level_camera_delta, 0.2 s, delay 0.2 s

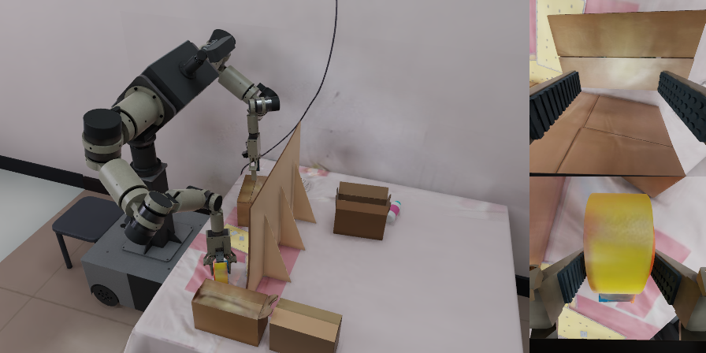R -158 1230 1194, 0 100 0, -99 0 -13, 54. L -38 1120 1649, 4 100 -9, 15 8 99, 71. Camera 1325, 0 56 83, 100 0 0

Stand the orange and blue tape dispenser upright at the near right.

R464505512499499500482 L500500500500500500499
